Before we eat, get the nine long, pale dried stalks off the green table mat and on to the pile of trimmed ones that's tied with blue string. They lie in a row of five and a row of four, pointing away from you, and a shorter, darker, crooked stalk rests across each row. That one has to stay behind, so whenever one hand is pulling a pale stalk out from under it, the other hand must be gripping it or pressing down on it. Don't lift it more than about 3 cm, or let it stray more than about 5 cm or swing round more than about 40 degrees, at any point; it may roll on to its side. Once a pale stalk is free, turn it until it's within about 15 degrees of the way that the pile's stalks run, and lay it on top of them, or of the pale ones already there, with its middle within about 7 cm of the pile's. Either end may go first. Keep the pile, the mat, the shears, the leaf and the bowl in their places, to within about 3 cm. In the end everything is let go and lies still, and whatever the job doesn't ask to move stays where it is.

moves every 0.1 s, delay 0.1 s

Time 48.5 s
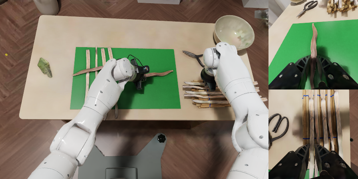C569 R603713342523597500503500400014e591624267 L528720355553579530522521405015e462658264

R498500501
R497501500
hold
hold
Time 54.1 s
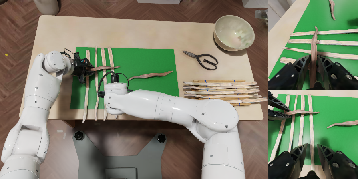C569 R492715330496591542600500510030e566631278 L462721362552579533527521406019e428657262

L502500500500501500484
L502500500500500500484
L502500500500500500484
hold
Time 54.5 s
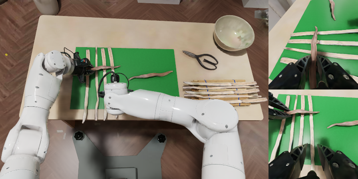C569 R492715330496591542600500510030e565631278 L462721362552579533527521406015e428657262

hold
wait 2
R500509500500499500500 L500498499
R500519499500498500500 L500495499
R501521498 L499493500
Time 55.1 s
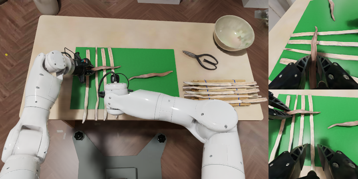C569 R491717330495590543599500511030e565632277 L463720361552579532526521406015e428657262

R500517498 L498493501
R500508499500500500469 L498495501
R500503499500500500469 L498498500
R499500500500500500483 L498499500
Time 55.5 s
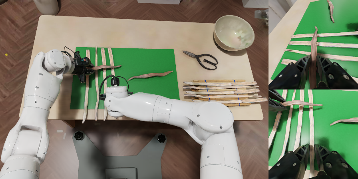C569 R492723330495591542599500512016e564634277 L463719362552579532526521406015e427657262

R499500500500500500487 L498499500
R500500499500500500487 L498499501
R500500499500500500487 L498499501
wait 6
R503498485
R506497471
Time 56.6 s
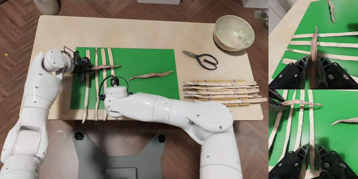C569 R492722329495590543599500512014e565634277 L462718362552579532527521406015e427657262

R508499454
R510500447
R510501441
R510501441
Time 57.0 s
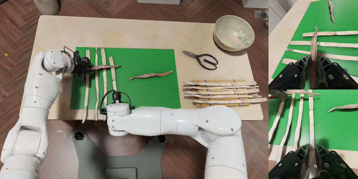C569 R494721311496590543599500511014e571636274 L462718362552579532527521406015e427657262

R510501442
R510500444
R521492463
R530484481
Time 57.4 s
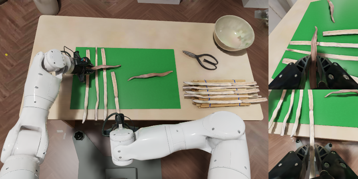C569 R498721289495590543599500512014e577637270 L462718362552579532527521406015e427657262

R547472503500502500490
R556466511
R564468521501510500490
R567474524502517500490
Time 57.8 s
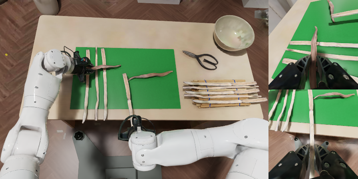C569 R516711288496591541600500510014e594629263 L462718362552579532527521406015e427657262

R562485526502523499490
R558493526501527499490
R554497526500528500490
R554498526501529500490
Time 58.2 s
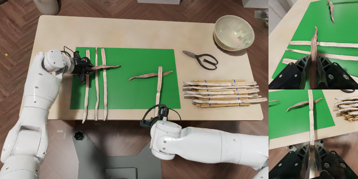C569 R540706296509591541597500477014e606622251 L462718362552579532527521406015e427657262

R553498526501529499490
R552499525500528499490
R552498526501528500490
R553498526501528500490
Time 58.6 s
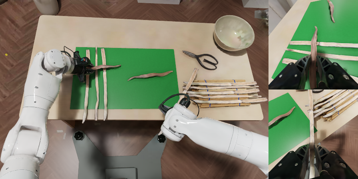C569 R561706304525591533581500441014e609620247 L462718362552579532527521406015e427657262

R553498525501528499490
R553498525501529499490
R552498524501528500490
R550498525501528500490
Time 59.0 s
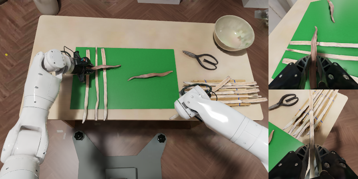C569 R582706312536591521551499414014e610619246 L462718362552579532527521406015e427657262

R550498525501528500490e493496513
R549498526501528500490e490496517
R541499523501522499490
R531503519501517499490
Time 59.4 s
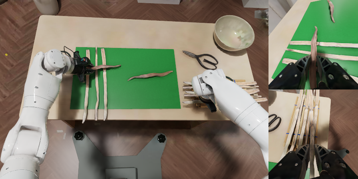C569 R602706320542591506514500401014e608618250 L462718362552579532527521406015e427657262

R515511510500509500490
R504516504500503500490
R498512501
R498505501
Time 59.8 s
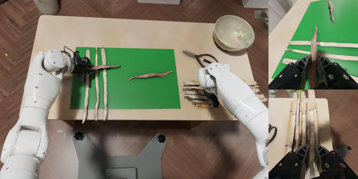C569 R609710323543590501503500400014e605620254 L462718362552579532527521406015e427657262

R499501501
hold
hold
R499500501501500500514
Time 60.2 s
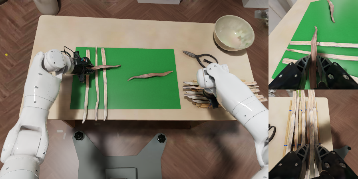C569 R608711323543590501503500400014e605620254 L462718362552579532527521406015e427657262

R499500501500500500508
R499500500500500500506
hold
hold
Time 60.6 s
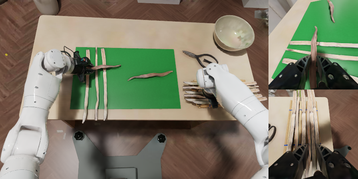C569 R608711323543590501503500400022e605620254 L462718362552579532527521406015e427657262

hold
hold
R499487500
R497475500500499500500
R481478503501492501500
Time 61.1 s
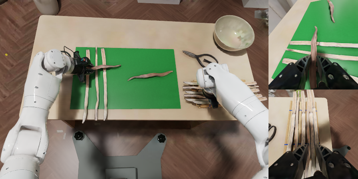C569 R607708323543590501503499400022e605620254 L462718362552579532527521406015e427657262

R465488504501485501500
R445497501500478500500
R434501500500474500500
R426503501499472500500e486496518
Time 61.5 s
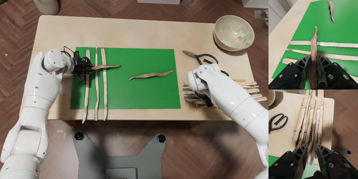C569 R592704324541590511525500403022e605618255 L462718362552579532527521406015e427657262

R426503501499473500500e482496522
R426501503500472500504
R426502503501472500500
R426503501500472500500
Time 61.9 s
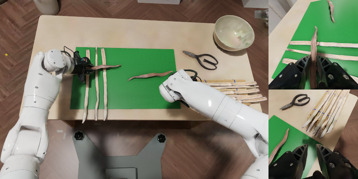C569 R564705326535590525559500419024e598617262 L462718362552579532527521406015e427657262

R425503500499472500500
R426503500500472500500
R426503500500472501500
R426503499500472500505
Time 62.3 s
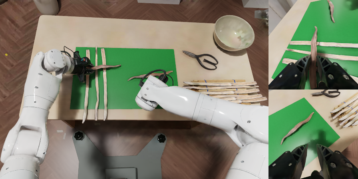C569 R535707327522591536586500448026e587619271 L462718362552579532527521406015e427657262

R427503500500473500505
R427503500500473500500
R428502501500473500500
R429507500500476500500
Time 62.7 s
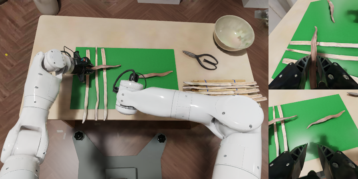C569 R507708328506591542599500485030e573621278 L462718362552579532527521406015e427657262

R430512501501480500500
R446518499500489499500
R461520497500495499500
R480513498e482514498
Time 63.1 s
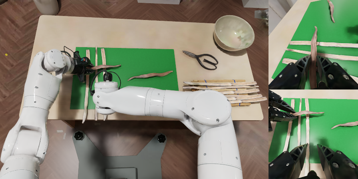C569 R483713330497590543600500507030e557623282 L462718362552579532527521406015e427657262

R492506497e494509498
R499502499
hold
hold
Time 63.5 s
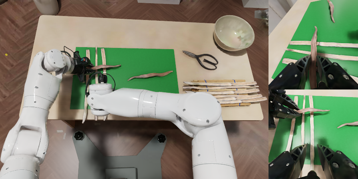C569 R480715329497590543600500508030e553627281 L462718362552579532527521406015e427657262

hold
R500509499499501500500
R500519499
R500521499
R500518498
R500509499500501500470
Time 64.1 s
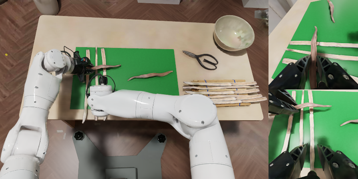C569 R480721329497591542600500507030e551629281 L462718362552579532527521406015e427657262

R500504499500500500470
R500501500500500500483
R500500500500500500487
R500500500500500500487
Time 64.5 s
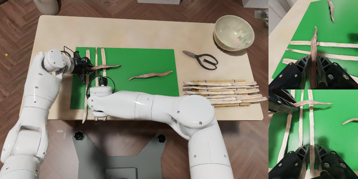C569 R479723329497591542600500507014e551630280 L462718362552579532527521406015e427657262

R500500500500500500487
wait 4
R502498486
R504497471
R510498457
R516499451
R523501449
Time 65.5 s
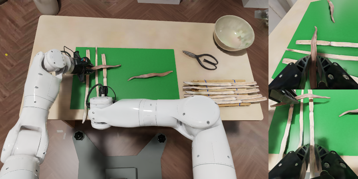C569 R481721317497590543600500507014e555630280 L462718362552579532527521406015e427657262

R528501450e529506493
R531501452e529505493
R531502451
R534497460
